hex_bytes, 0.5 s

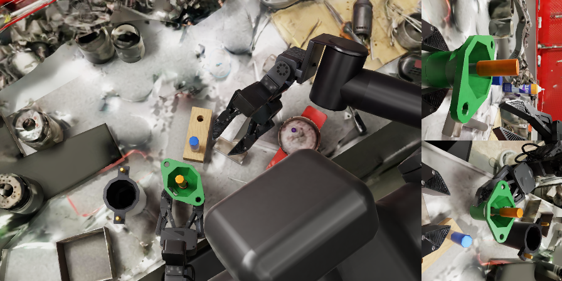R 33 1079 236, -50 73 -47, -69 -1 73, 44. L -62 1153 150, 6 26 96, 100 0 -6, 50. Camera 1203, 0 98 22, 100 0 0

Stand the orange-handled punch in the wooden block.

B967BC8A15B68CCA88922800800800800800800EE7
